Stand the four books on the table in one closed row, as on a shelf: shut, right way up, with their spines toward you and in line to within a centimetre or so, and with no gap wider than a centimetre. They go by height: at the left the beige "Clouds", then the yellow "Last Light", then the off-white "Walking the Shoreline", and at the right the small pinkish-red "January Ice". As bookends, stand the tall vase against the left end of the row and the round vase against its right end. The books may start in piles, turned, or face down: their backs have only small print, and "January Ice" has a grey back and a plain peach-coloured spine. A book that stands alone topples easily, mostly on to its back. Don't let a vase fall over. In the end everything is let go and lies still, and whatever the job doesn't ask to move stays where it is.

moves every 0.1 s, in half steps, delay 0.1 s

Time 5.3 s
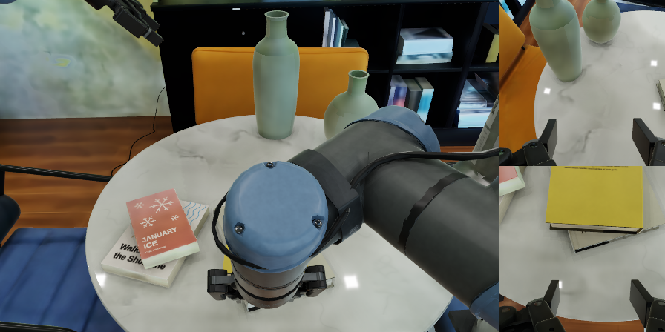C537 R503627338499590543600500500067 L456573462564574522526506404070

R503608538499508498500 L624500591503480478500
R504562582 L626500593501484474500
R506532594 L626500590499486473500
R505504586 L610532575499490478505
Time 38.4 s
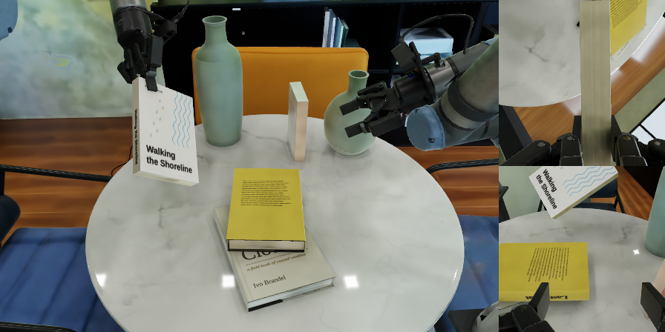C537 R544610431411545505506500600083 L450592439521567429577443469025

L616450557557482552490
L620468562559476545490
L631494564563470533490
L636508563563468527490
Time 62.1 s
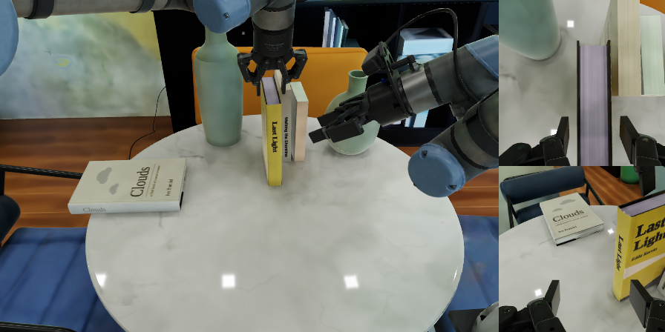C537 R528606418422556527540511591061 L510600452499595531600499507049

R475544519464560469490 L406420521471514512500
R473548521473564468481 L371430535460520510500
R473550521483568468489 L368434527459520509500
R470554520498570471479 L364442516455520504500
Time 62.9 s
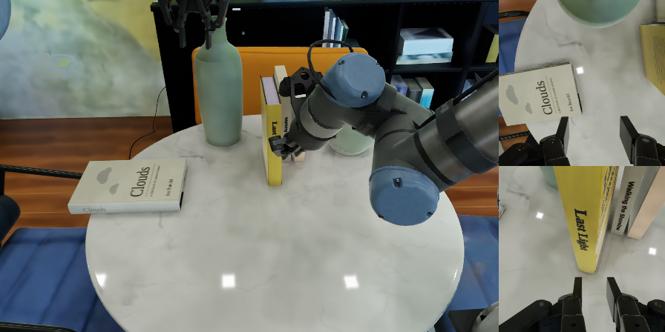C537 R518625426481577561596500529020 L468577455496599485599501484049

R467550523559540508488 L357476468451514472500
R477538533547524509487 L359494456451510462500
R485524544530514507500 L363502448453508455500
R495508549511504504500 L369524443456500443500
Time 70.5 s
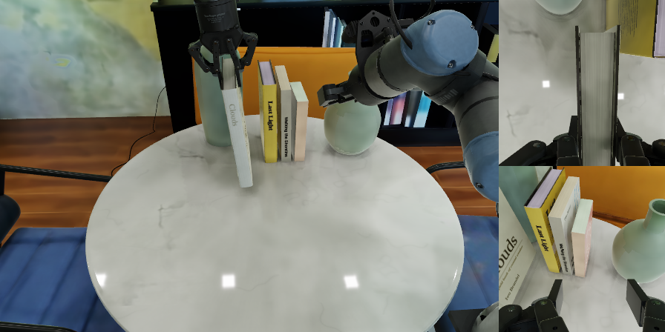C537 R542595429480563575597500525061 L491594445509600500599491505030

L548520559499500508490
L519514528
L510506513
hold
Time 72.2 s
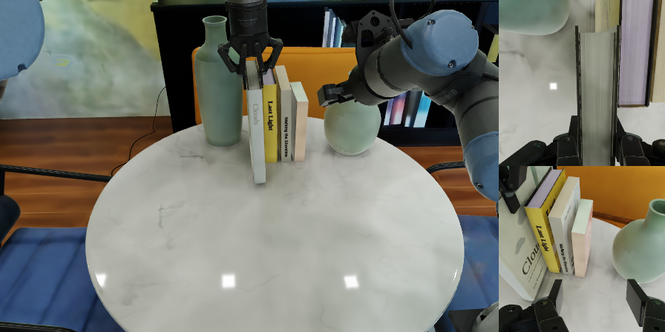C537 R542595429480563575597500525061 L501600455505600500600495505030

L502504499
L502504499
hold
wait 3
L500500500500500500515
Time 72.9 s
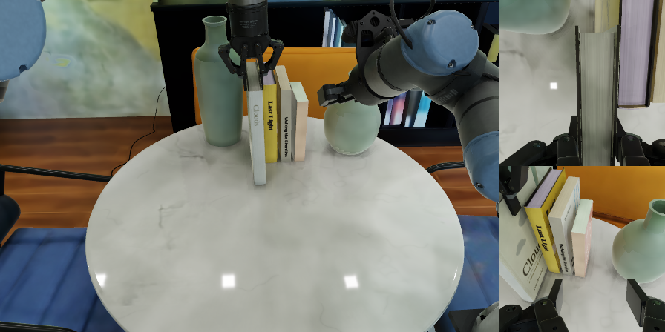C537 R542595429480563575597500525061 L501600455504600499600496505030

L500500500500500500515
L500500500500500500515
L500500500500500500510
hold
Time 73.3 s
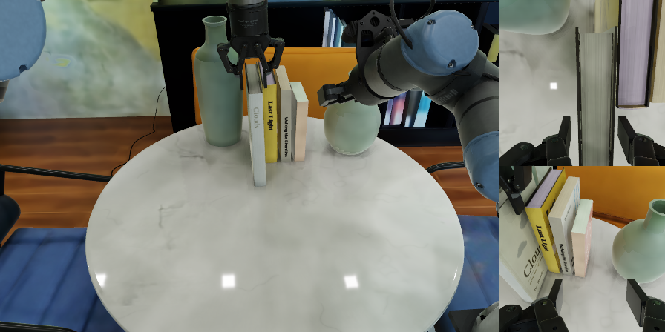C537 R542595429480563575597500525061 L501600455505600500600496505045

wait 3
R514504509488502491500 L497476500
R527508519477506483500 L497450500
R548512537454510472506 L498434474
R557516545440514470506 L500436447
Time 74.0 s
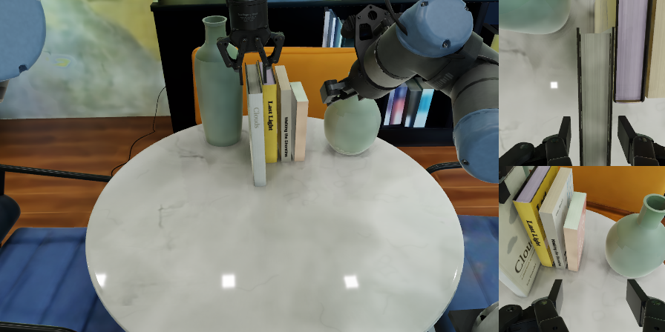C537 R545596432486571569597496523061 L501596455504600499600496505045

R568516554427518477510 L506460395
R567520552425520484505 L511480366
R566518550425522497509 L513518362517504502494
R563518550425524504505 L512540380531508504494
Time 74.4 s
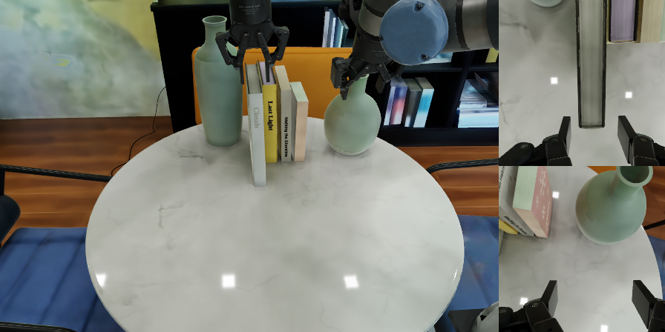C537 R557598441503594533598492516070 L502590437504600500600496505045

R548544559444522509506 L506578435556512508484
R531572567463516508500 L503594480570512510490
R510568580484506505500 L498612514580508510480
R500540593494502502500 L499612516580504507489
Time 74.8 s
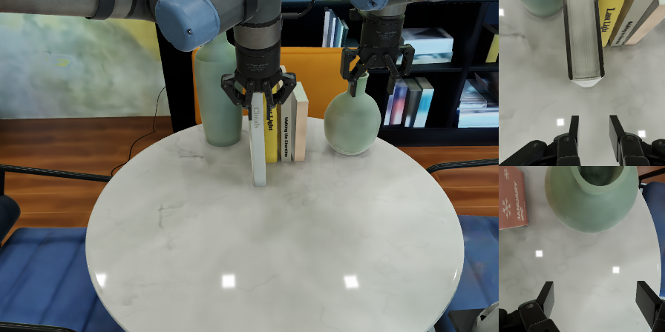C537 R565607452501600502600499505076 L503604426501594534600500498029

R494514585 L496618515580498502478
R496508568 L498620514580494500488
R499502536 L497606520569490498481
R501502514 L497592525558488496492
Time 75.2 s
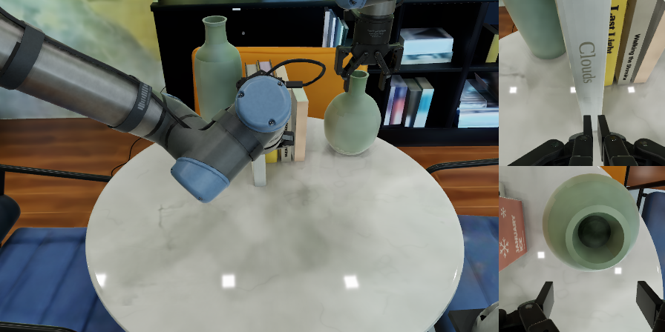C537 R564610466500600501600500505076 L503624429498566575600502500007

R502504499 L496554538530492497493
L497526545513496498500
L497500550
L497502545
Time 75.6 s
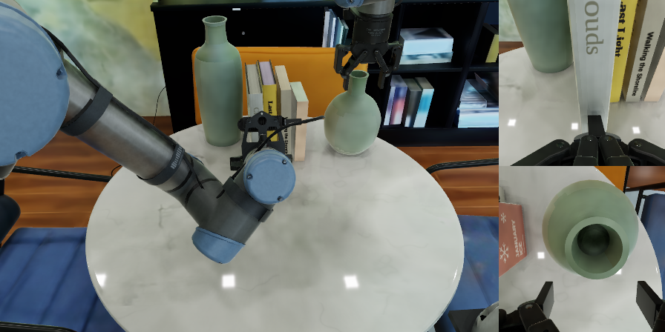C537 R564610467500600500600500505076 L503633436496550586600500505000

L495500544
L497500542
L495500544
L497502542
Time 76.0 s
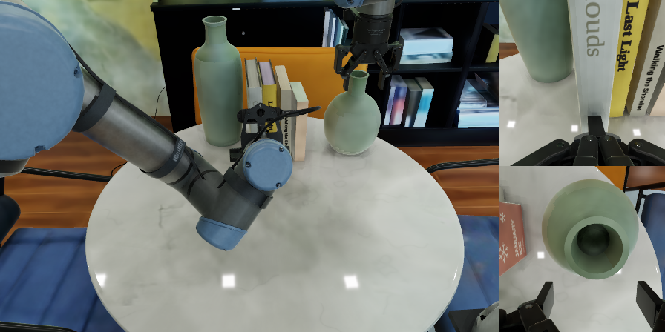C537 R564610467500600500600500505076 L502633443496550586600500505000

L495502544
L495502544
L495500544
L497502542
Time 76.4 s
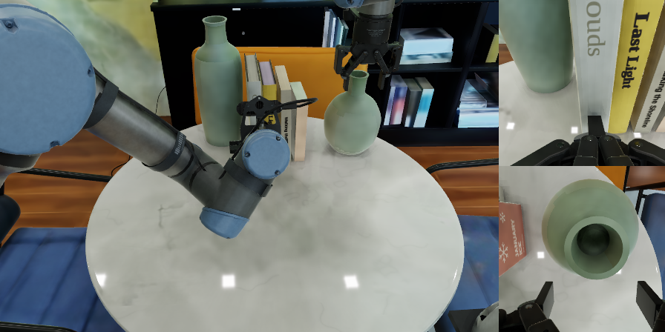C537 R564610467500600500600500505076 L502633450496550586600500505000

L497502542
L497502540
L497500525
L498500511
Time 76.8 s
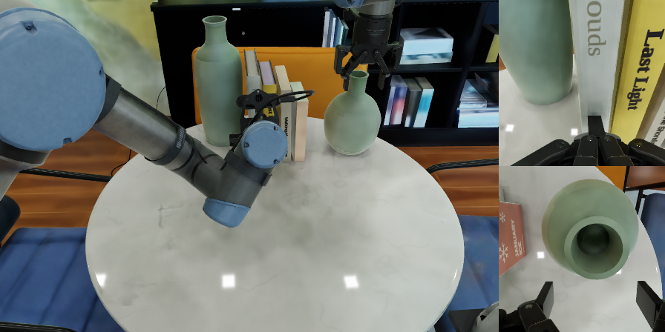C537 R564610467500600500600500505076 L502633457496550586600500505000

hold
hold
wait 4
R499500516 L500494477500500500514
R499500531 L502486456
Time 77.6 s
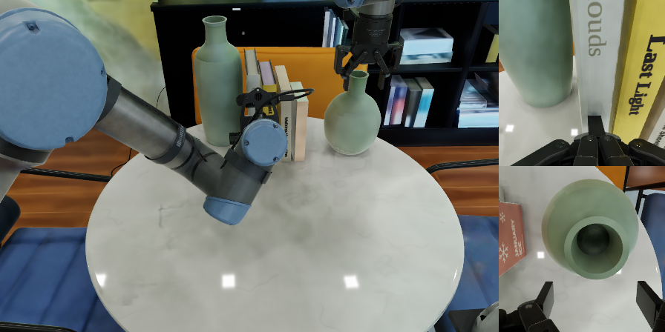C537 R564610467500600500600500505076 L502633458496550586600500505000

R497500545 L503476435500500500524
R496500548 L506468435500500500512
R497498545 L505466434500500500532
R499498541 L506464435502500499522
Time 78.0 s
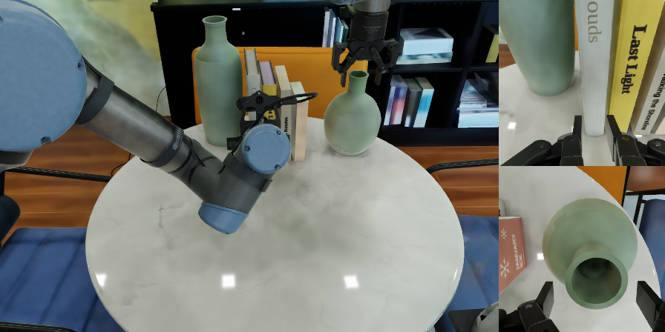C537 R564610474500600500600500505076 L502630448495551586600500505025

R498498524 L505468444502502499534
R498500511 L504472452502502499521
L501484472500500500514
L502490486
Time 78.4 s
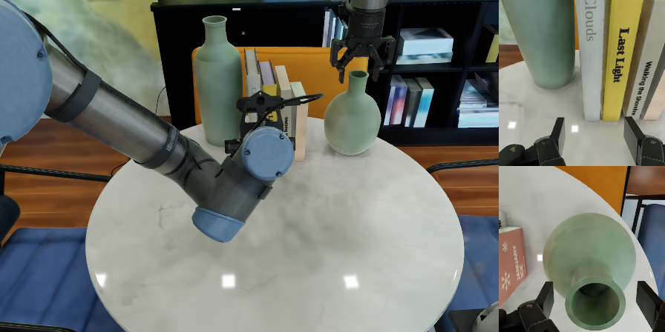C537 R564610478500600500600500505076 L502625438496550586600500504058

L502496499
L502494499
L502496499
L502496499
L502496499
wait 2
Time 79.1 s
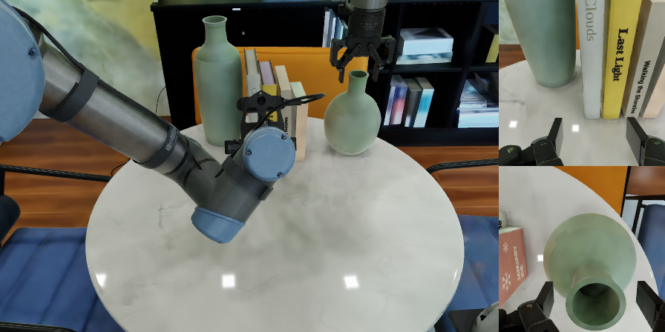C537 R564610478500600500600500505076 L502624438496550586600500505060

hold
hold
R500498500500500500460
R500498500500500500460
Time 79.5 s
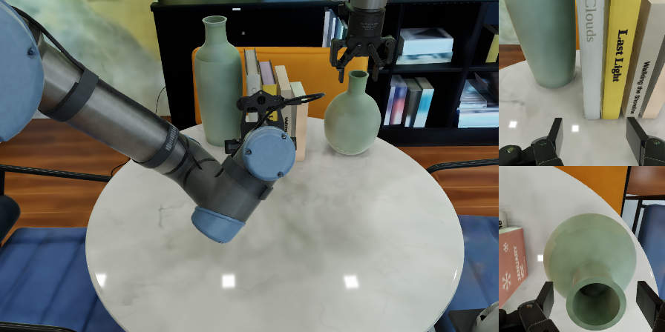C537 R564610478500600500600500505076 L502624438496550586600500505060

R500500500500500500460
R502500499500500500460
R502500499500500500460
R500500500500500500460
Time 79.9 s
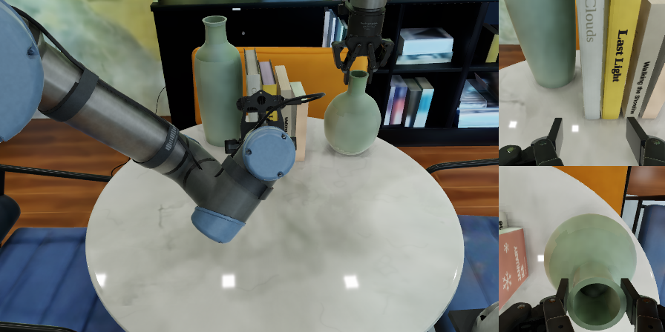C537 R564610478500600500600500505050 L502624438496550586600500505060

R500500500500500500460
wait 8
R489492498
R476486498
R453486498
R437492500
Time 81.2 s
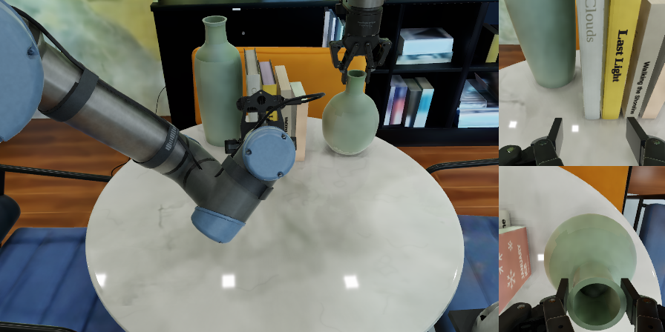C537 R561609478500600500600500505050 L502624438496550586600500505060

R434500500
R439502499
R454502499
R463502501
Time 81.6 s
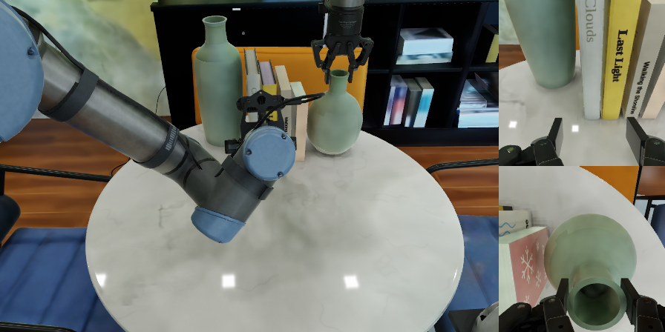C537 R551609477500600500600500505050 L502624438496550586600500505060

R473502501
R473500501
R474500499
R474500502
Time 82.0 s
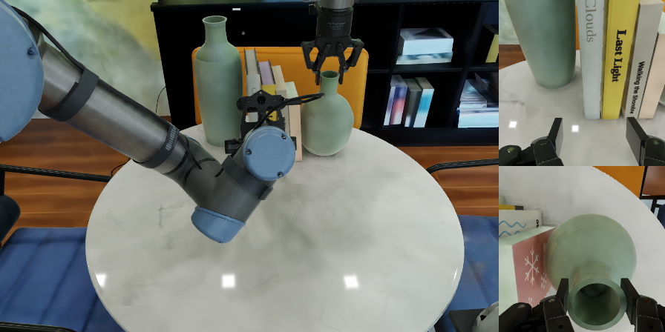C537 R546609477500600500600500505050 L502624438496550586600500505060

R476504501
R478506501
R486504501
R491502502
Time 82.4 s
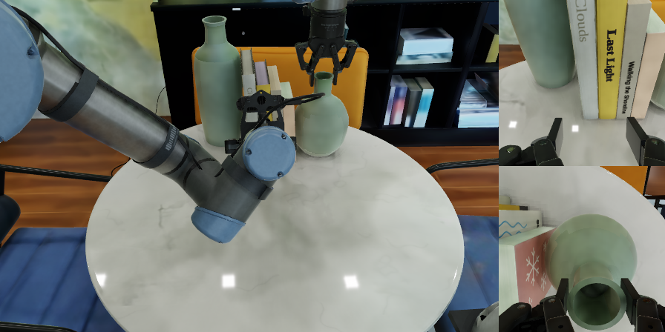C537 R542610477500600500600500505050 L502624438496550586600500505060

R494502502
R496502501
R496502501
R496502501
R496502501
R496502501
R496502501
R496502501
R496502501
R496502501
R496502501
R496502501498500501529
R496502501498500501529
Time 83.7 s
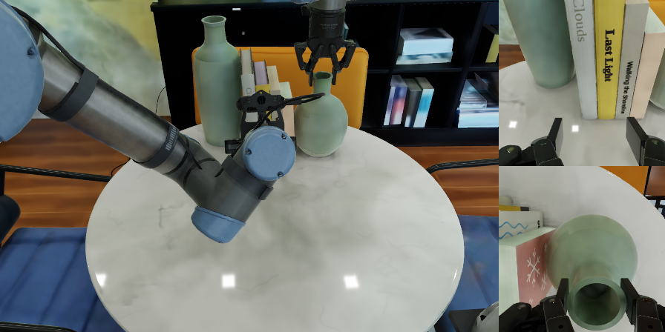C537 R542610477500600500600500505050 L502624438496550586600500505060

R494502499498500501529
R498502501500500500523
R498502501500500500509
hold
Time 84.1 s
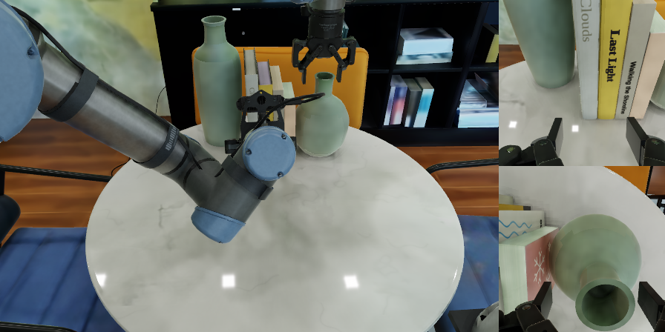C537 R541610477500600500600500505079 L502624438496550586600500505060

hold
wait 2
R500474500
R502448499
R502414499
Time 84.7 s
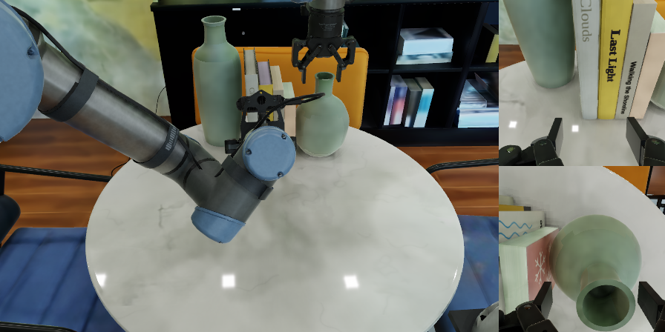C537 R541608477500600500600500505079 L502624438496550586600500505060

R502398499
R500406500
R502426499
R502462499
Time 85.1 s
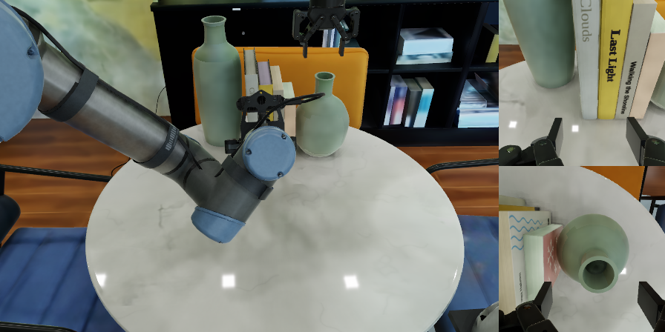C537 R541593477500600500600500505079 L502624438496550586600500505060

R502480499
R502496499
hold
hold
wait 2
